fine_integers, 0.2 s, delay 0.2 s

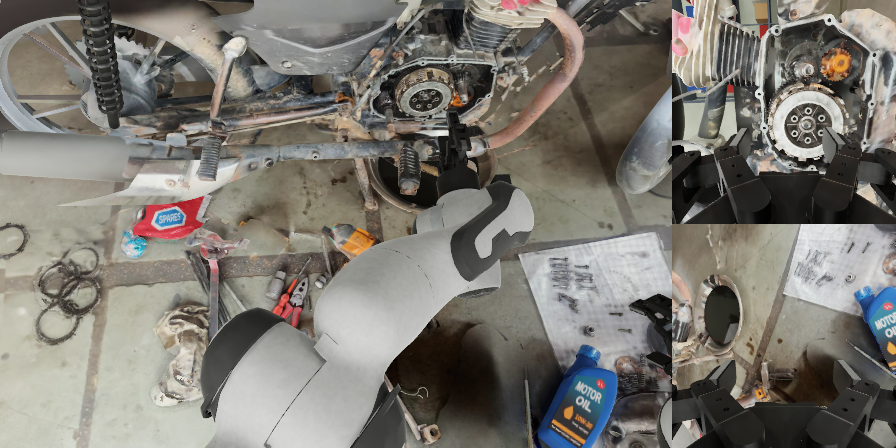R 291 -459 437, 55 10 -83, -75 -38 -55, 85. L 687 -196 443, 100 2 0, 0 2 -100, 64. Camera 79 53 1233, 46 -3 -89, -3 -100 2
29071,-45946,43681,-22399,14534,-6012,8495,68678,-19555,44313,-11998,12072,-11790,6400

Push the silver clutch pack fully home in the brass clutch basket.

29067,-45948,43684,-22394,14541,-5996,8493,65385,-18007,45299,-12289,11779,-11752,8500
